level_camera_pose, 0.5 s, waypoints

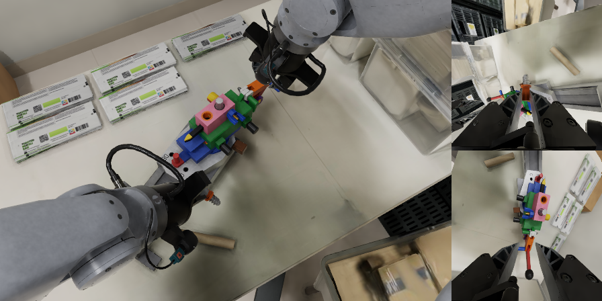R 72 563 437, -23 95 20, -77 -30 56, 29. L -43 612 239, 45 74 50, -68 65 -34, 12. Camera 809, 0 89 46, 100 0 0
R518641359477595520423470556029 L489653310545574550432565466012

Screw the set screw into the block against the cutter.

R518641359477595520404482476030 L491647321547570553417556500000
